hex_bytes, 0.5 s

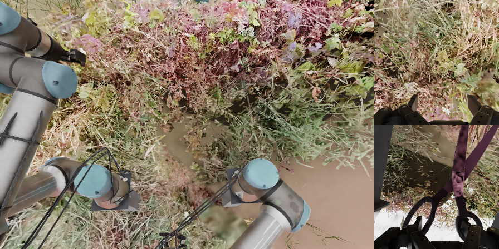R -58 1112 1, 6 -18 98, -96 27 11, 71. L -424 533 549, -4 88 46, -100 -2 -6, 88. Camera 1624, 0 87 49, 100 -1 0

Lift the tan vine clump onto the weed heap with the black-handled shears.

9B81B48297C974B7BEA56800800800800800800000
